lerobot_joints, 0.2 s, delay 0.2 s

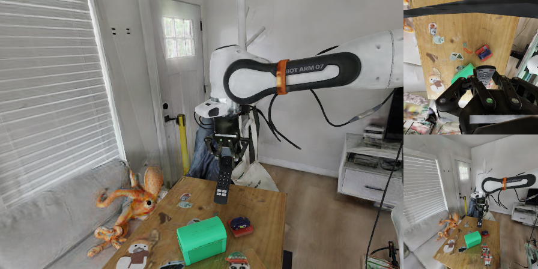R joints 23 -9 -21 -105 -2 98 -100, 521 3 252, 1 -1 -100, -98 -22 -1, 39. Camera 250 569 597, 50 -79 -36, -86 -51 -6
{"j1.pos": 23.1, "j2.pos": -8.6, "j3.pos": -21.3, "j4.pos": -104.6, "j5.pos": -2.1, "j6.pos": 97.7, "j7.pos": -99.8, "grip.pos": 45}

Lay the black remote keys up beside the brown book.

{"j1.pos": 17.7, "j2.pos": -1.9, "j3.pos": -29.2, "j4.pos": -100.0, "j5.pos": 11.8, "j6.pos": 95.8, "j7.pos": -105.9, "grip.pos": 0}
